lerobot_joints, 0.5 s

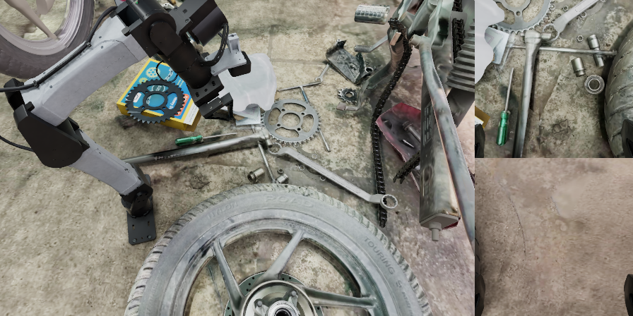R joints -14 76 99 -83 -6 -11, 273 -449 309, 50 -2 -87, -3 -100 1, 98. L joints 20 75 93 -83 6 11, 257 474 285, 43 5 -90, 12 -99 1, 98. Camera 184 6 779, 12 53 -84, 97 -24 -1
{"right_j1.pos": -13.8, "right_j2.pos": 75.9, "right_j3.pos": 98.8, "right_j4.pos": -83.5, "right_j5.pos": -5.7, "right_j6.pos": -10.9, "right_grip.pos": 100, "left_j1.pos": 19.9, "left_j2.pos": 74.7, "left_j3.pos": 93.3, "left_j4.pos": -83.2, "left_j5.pos": 6.0, "left_j6.pos": 11.4, "left_grip.pos": 100}

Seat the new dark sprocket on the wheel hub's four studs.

{"right_j1.pos": -13.8, "right_j2.pos": 75.9, "right_j3.pos": 98.8, "right_j4.pos": -83.5, "right_j5.pos": -5.7, "right_j6.pos": -10.9, "right_grip.pos": 100, "left_j1.pos": 35.5, "left_j2.pos": 69.3, "left_j3.pos": 84.5, "left_j4.pos": -78.7, "left_j5.pos": 6.1, "left_j6.pos": 13.1, "left_grip.pos": 100}
